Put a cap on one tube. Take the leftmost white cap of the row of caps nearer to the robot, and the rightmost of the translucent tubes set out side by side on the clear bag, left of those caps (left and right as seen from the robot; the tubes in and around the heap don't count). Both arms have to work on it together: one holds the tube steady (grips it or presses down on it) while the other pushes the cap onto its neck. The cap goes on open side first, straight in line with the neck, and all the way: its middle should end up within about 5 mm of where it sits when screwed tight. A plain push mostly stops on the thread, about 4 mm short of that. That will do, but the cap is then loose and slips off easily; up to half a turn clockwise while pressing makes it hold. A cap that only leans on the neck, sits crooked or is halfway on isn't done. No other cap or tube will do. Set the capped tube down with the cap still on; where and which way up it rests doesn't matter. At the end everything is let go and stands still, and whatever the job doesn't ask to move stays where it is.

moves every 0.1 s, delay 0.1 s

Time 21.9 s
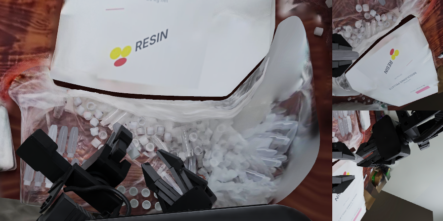C576 R494681273436500577572466560029e588646181 L476686285520569570569440540018e436649167

R540501494 L482524491496519520490
R531501498 L482526489496519520490
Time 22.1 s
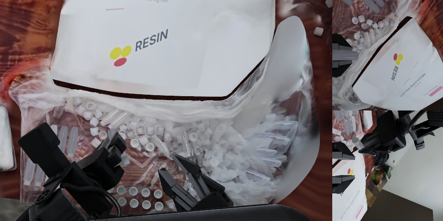C576 R502681271436500577572466560029e593643181 L473691283519574565581451532018e425649171

R521501500 L483528488495519519490
R510500500 L484531487495519519490
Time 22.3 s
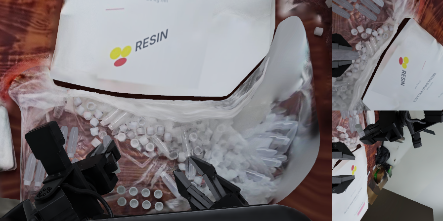C576 R507681271436501577572466560029e597641181 L469697280517579560591464522018e418648175

R505500501 L485534487495519519490
L486542486494519519490
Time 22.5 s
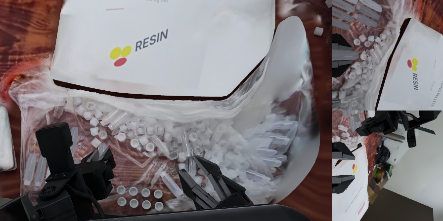C576 R509681271436501577572466560029e598640181 L465705277512584553598481507018e412648180

L487548486495518519490
L492543490497512512490
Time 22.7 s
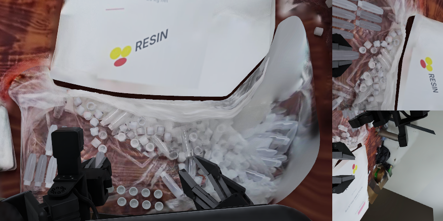C576 R509681271436501577572466560029e598640181 L462715274507587549600495495018e409648184

L498536493497507506490
L499524497498503502490
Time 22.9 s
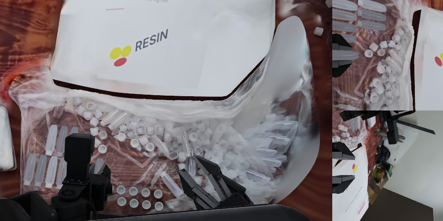C576 R509681271436501577572466560029e598640181 L461721273505588547600499491018e408648186

L501516499
L501509500
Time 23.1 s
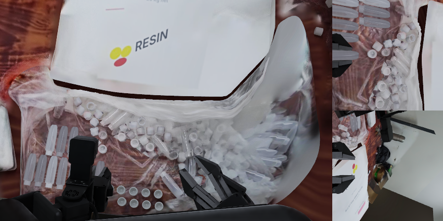C576 R509681271436501577572466560029e598640181 L461725273505588546599500489018e409648187

L501507499
L501503500
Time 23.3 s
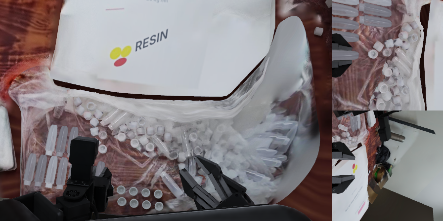C576 R509681271436501577572466560029e598640181 L461727272505588546599500489018e409648187

hold
hold
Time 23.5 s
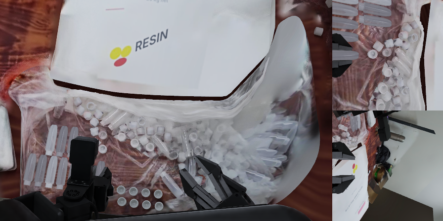C576 R509681271436501577572466560029e598640181 L461727273505588546599500489018e409649187

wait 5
L501501499500500500514
L501501499500500500510
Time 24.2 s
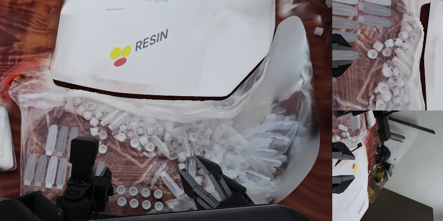C576 R509681271436501577572466560029e598640181 L461727273505588547599500489020e409649187

L500500499500500500507
hold
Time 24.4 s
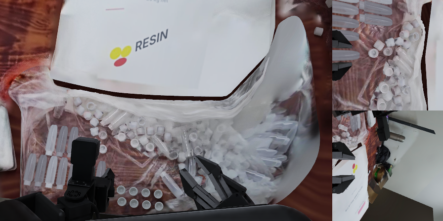C576 R509681271436501577572466560029e598640181 L461728272505589546599500489027e409649187

hold
hold
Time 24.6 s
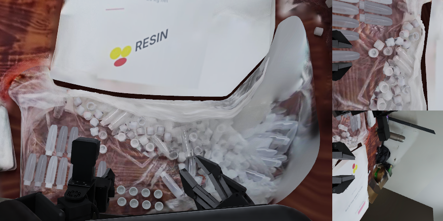C576 R509681271436501577572466560029e598640181 L462727272506588546599500489027e409649187

L499490500
L499480499
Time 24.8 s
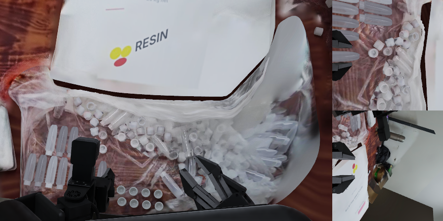C576 R509681271436501577572466560029e598640181 L461727272505588546599500489027e409648187

L498465485
L496455472
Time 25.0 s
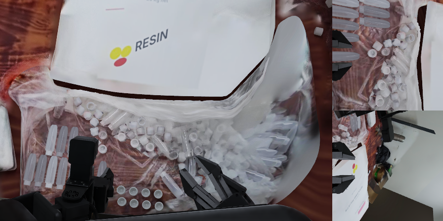C576 R509681271436501577572466560029e598640181 L461721271505588547599500489027e408647186

L498472477
L499492490
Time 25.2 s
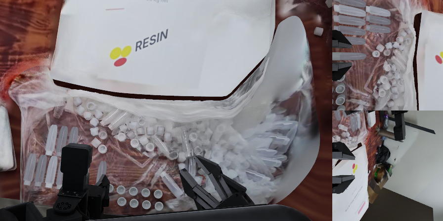C576 R509681271436501577572466560029e598640181 L461713266505588547599500489027e405644182

L499500498
hold
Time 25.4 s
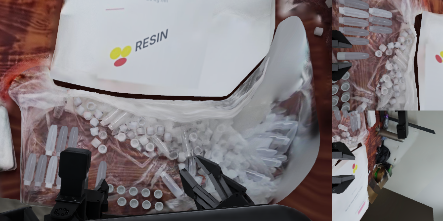C576 R509681271436501577572466560029e598640181 L461712265505588547599500489027e404643181

hold
hold
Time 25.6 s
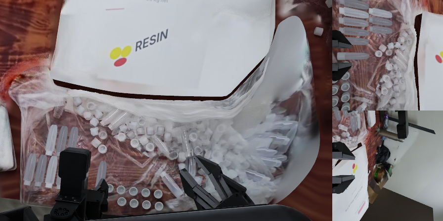C576 R509681271436501577572466560029e598640181 L461712265505588547599500489027e404643181

hold
hold
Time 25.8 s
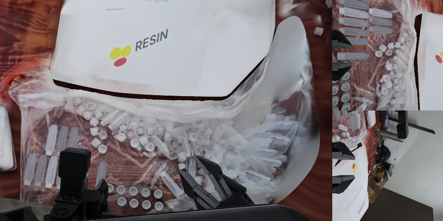C576 R509681271436501577572466560029e598640181 L461712265505588547599500489027e404643181

hold
hold
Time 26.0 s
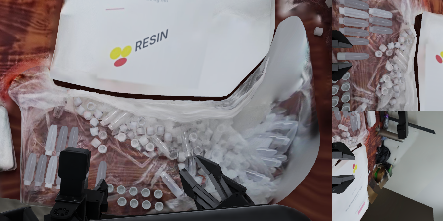C576 R509681271436501577572466560029e598640181 L461712265505588547599500489027e404643181

hold
hold
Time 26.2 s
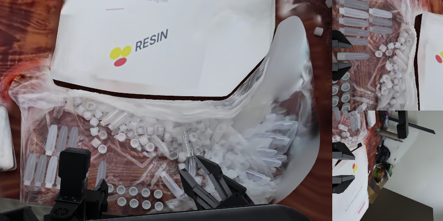C576 R509681271436501577572466560029e598640181 L461712265505588547599500489027e404643181

hold
hold
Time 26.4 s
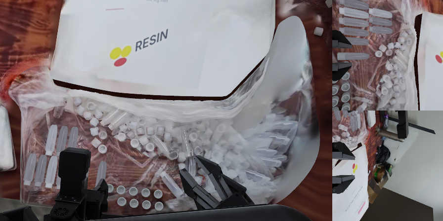C576 R509681271436501577572466560029e598640181 L461712265505588547599500489027e404643181

hold
hold
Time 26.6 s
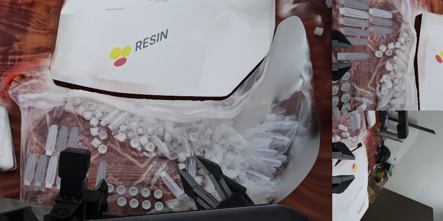C576 R509681271436501577572466560029e598640181 L461712265505588547599500489027e404643181

done
